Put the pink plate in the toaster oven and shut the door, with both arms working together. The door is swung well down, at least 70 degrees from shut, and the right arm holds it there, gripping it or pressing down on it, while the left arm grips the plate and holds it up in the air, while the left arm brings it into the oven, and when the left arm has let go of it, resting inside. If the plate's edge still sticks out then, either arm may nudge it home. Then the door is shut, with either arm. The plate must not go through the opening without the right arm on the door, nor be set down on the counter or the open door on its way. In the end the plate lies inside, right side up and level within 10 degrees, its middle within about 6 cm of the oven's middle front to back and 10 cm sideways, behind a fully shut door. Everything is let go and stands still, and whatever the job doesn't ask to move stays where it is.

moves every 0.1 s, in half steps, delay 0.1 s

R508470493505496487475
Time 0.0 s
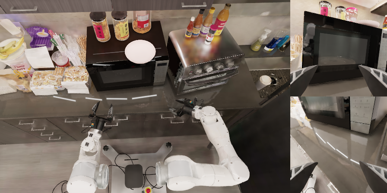C562 R549771377429548552565515575078e608725266 L441750369523487596597492476078e425765225

R520440486512490475475
R521422487516488468486
R520424484516488468500
R519420483517488470500
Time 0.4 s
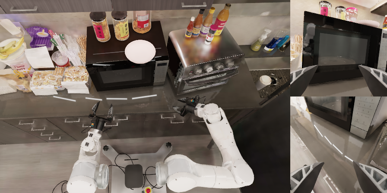C562 R554758374437559551560495580054e609720262 L441750369523487596597492476078e425765225

R520420484515490469500
R521422487515490469500
R521424487517488470500
R528430491515488469500
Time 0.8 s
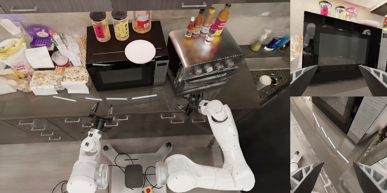C562 R558745371446566552551476583054e609719261 L441750369523487596597492476078e425765225

R533432494516488468500
R539438499516488468500
R544442504515488469500
R555450513515490469500
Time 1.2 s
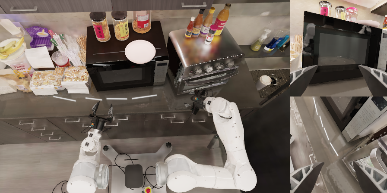C562 R567731369458572555533455583054e610716262 L441750369523487596597492476078e425765225

R562454516515490469500
R564466520514490471500
R567474524515492474500
R552482518508494482500
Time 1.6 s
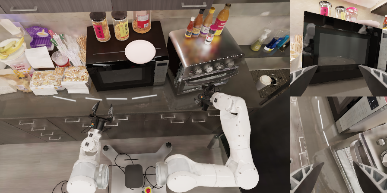C562 R580724373470574561516441579054e610712265 L441750369523487596597492476078e425765225

R551486520507494483500
R561486525510494478500
R563488526509494480500
R560488527511494481500
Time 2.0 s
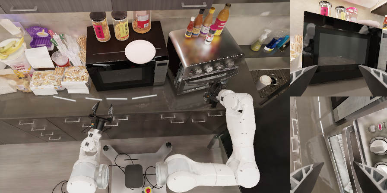C562 R592722378477574564503435576054e611710266 L441750369523487596597492476078e425765225

R560490527509494480500
R552492522507494483500
R537494516506496490500
R530496512505498491500
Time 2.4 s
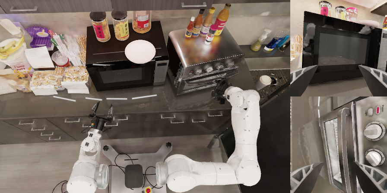C562 R601720382483572567492431572054e611708268 L441750369523487596597492476078e425765225

R528494511503498490500
R524494511502498492500
R520496509504498493500
R517498507503498495500
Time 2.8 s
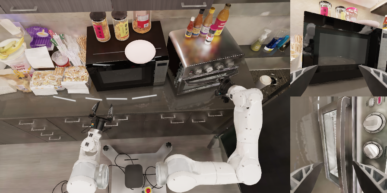C562 R607720384486572568487430570054e611706268 L441750369523487596597492476078e425765225

R515498506502498497500
R515498506503500495500
R514498508503500495500
R510498506502498497500
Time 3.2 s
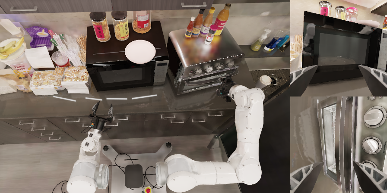C562 R610719385488571570483429569054e611706269 L441750369523487596597492476078e425765225

R508500502
hold
hold
hold
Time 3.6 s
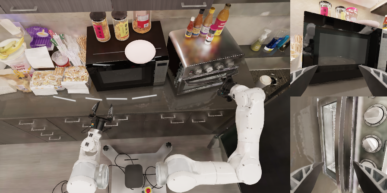C562 R611719386488571570483429568054e611706269 L441750369523487596597492476078e425765225

R494522522
R488542542
R490544534
R490544534498500499493
R487548543499500497493
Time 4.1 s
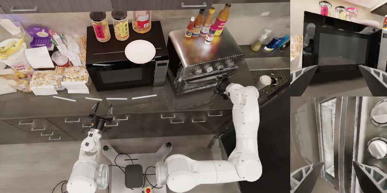C562 R609727394488570571482428567051e610702272 L441750369523487596597492476078e425765225

R490542534
R493530524498500499480
R493526524500500500480
R495518513498500499475
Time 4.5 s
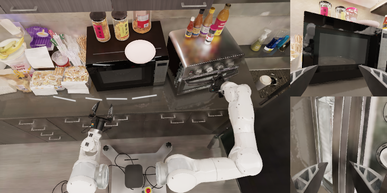C562 R607733399489570570481429568034e610699275 L441750369523487596597492476078e425765225

R500506504498500499484
R502500501500500500492
R501498503502500501494
R501498503502500501494
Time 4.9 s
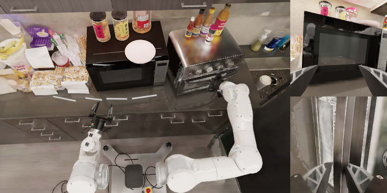C562 R607735400489571570481430568020e610698276 L441750369523487596597492476078e425765225

R501498503502500501494
R502500497502500501504
R503502490
R508508477504500500500
R511512467504500500500
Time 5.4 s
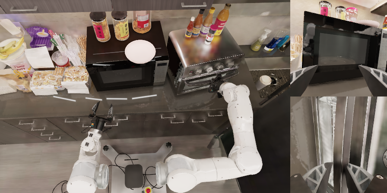C562 R607736398488569571481428567020e610702273 L441750369523487596597492476078e424765226

R513522457505502503500 L513488510498504512460
R514528451507502504500 L524476518498506524460
R514538446509500505507 L529462521500506528465
R515544444510500503500 L529468521498506529484
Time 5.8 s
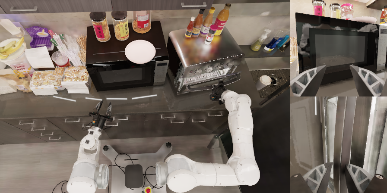C562 R610740391488566574482425564019e610711265 L444748371527491596596502473039e421766229

R509530464505502503500 L518476513500506516494
R507534467507502504500 L518476513500506516500
R508542461510500503500 L524476518498506524500
R507538467505500503500 L519476511500504516500
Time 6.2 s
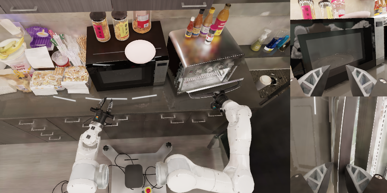C562 R612747382487561578483421559018e608723255 L448743375531498595594517469029e415767236

R506540473505500503500 L519480511500504516500
R507546472510500503500 L526476519498506524500
R507542476505502503500 L520476514499506518500
R503546479505500503500 L519476511499506518500
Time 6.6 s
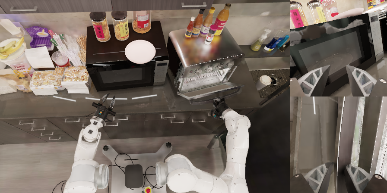C562 R614757376486557581485418555017e604731248 L452739378534504594589530466029e409767246

R500550479510498503500 L525476516498506524500
R502546480 L518476513500504516500
R503548486505502503500 L520480514499506518500
R502550492510500503500 L526476519497508526500
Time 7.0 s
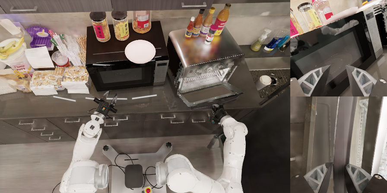C562 R614766373485553583485416551017e600736243 L456735381537510592583541462029e404766257

R501564489507500504500 L528466523498508529500
R503560495507502504500 L529470521498508529500
R500546500507502504500 L528470523499508530500
R499538502 L526470524498506529500
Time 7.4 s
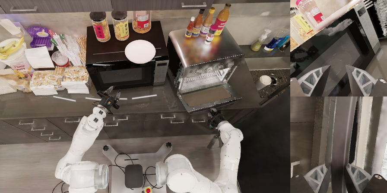C562 R615779371485548586487412546017e597740241 L463728386539522589569558456029e396758276

R499518497502500501514 L526470524498506529500
R500502491 L528470523498508529500
R506496473502500501495 L526472524497506530500
R507494458503500499489 L523470524498506529500
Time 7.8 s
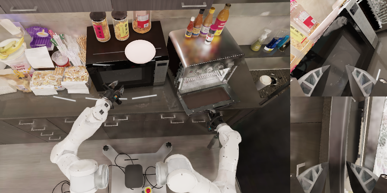C562 R615782369484548586488412546028e596741240 L469723390539531587555568452029e394748292

R515472458500500500493 L525470525498506529500
R518456460495500502500 L527470525495504529500
R521436482493500501512 L528472520495504525500e545468567
R519430499491500500512 L521474519498504520500
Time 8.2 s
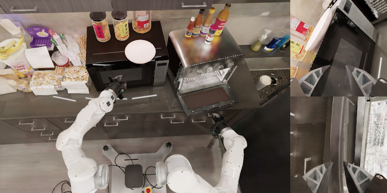C562 R618776361484550585489413548022e595738234 L474717394535541585537577448029e400741306

R516428509492500498508 L518484517496504519500
R509446533492500498500 L516480516498504520500
R503458557492500498500 L516482516498506520500
R502462565491500500500 L518482517498506520500e517456530
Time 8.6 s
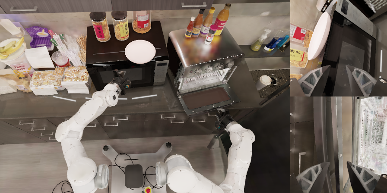C562 R621765365484555582489417554031e600732238 L478713398532547582523580445029e402730315

R501478539 L510488510499502511500
R496494535 L515484513498502515500
R493506542 L521480519496504523500
R493500533 L515480513498504515500
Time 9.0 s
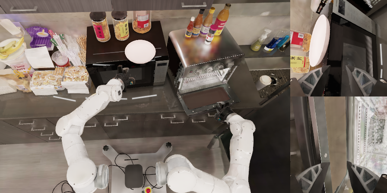C562 R621761374484558580489418557031e605727246 L481709400528552581511582443029e405722320

R496510516 L511486513498504515500
R500518509 L516486516498504520500e512440516
R501518507 L516480516499502518500e511436513
R502508505 L506488510500500509500
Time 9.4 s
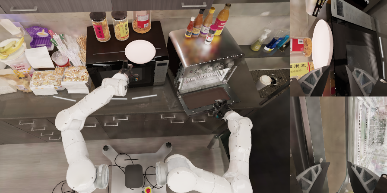C562 R619764378484558580489418557031e606725250 L485705403523556579499582443029e409711324

R501506503 L508494507499502506500
R501504503 L509494508497504510500
R502504501 L510490506497502510500e505456503
R502506501 L508492507498502508500e502454501
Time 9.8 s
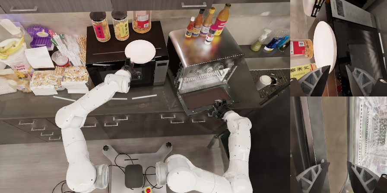C562 R619765378484558580489418556031e606725250 L487703405521559578492580441029e411704325

R502508501 L504490509500502509500
R501510498 L504492509500500509500
R501510498 L507494504499500506500
R501508498 Le497482496
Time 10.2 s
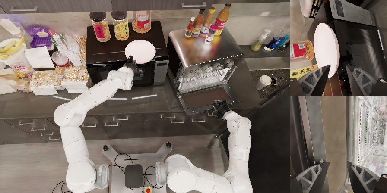C562 R619765379484557581489418556031e606725250 L488701406518560578487580441029e412698326

R502508497 Le493486496
R502508497 L496500503
R502508497
R502508497
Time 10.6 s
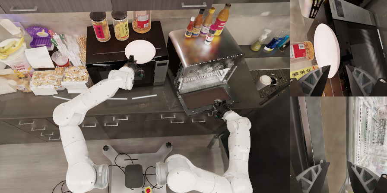C562 R619765379484557581489418556031e606725250 L489701406518561578486580441029e413696326

R502508497
R502508497
R502508497
R502508497
R502508497
R502508497
R502508497
R502508497
R502506497 L504518521
R502506497 L509538542
R502506497 L511546545
R502506497 L510536540
R502506497 L506520526
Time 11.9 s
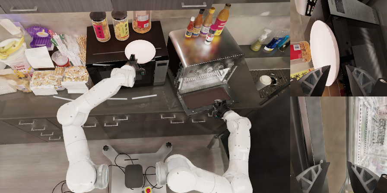C562 R619765379484557581489418556031e606725250 L490708414518561578487580441029e415700327

R502506497 L505516519
R502506497 L507514520
R502506497 L505510512500502500471e502498501
R502506497 L501502503502500501471e497494498
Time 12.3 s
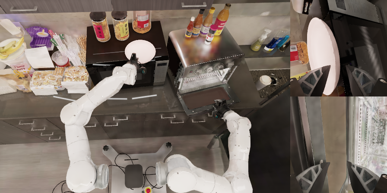C562 R619765379484557581489418556031e606725250 L491712418518561577487579440022e418702328

R502506497 L499494502503500502486
R502506497 L495500504503498502494
R502506497 L495500504502498501494
R502506497 L495500504502498501494
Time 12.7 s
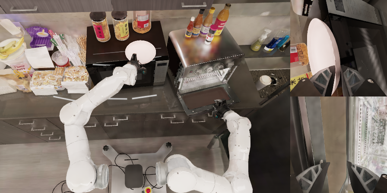C562 R619765379484557581489418556031e606725250 L492711418519561577486580441007e417701328

R502506497 L495500504
R502506497 L494500506
R502506497 L495500504
R502506497 L495500504
R502506497 L495494504
R502506497 L496488503
R502506497 L497484501
R502506497 L498480499
R502506497 L503484495
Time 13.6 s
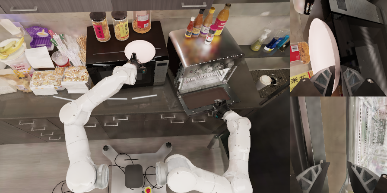C562 R619765379484557581489418556031e606725250 L491710418518560578486580441006e418700328

R502506497 L506484494
R502506497 L507484492
R502506497 L506484494
R502506497 L505490496
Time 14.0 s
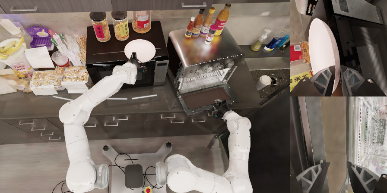C562 R619765379484557581489418556031e606725250 L491707417517560578486580441006e418698328

R502506497 L504494497
R502506497 L504496497
R502506497 L503496499
R502506497 L503496499
R502506497 L504496497
R502506497 L504496497
R502506497 L503496499
R502506497 L503496499
R502506497 L504496497
R502506497 L504496497
R502506497 L503496499
R502506497 L503496499
R502506497 L521496480504506497495
R502506497 L537498459506512497495
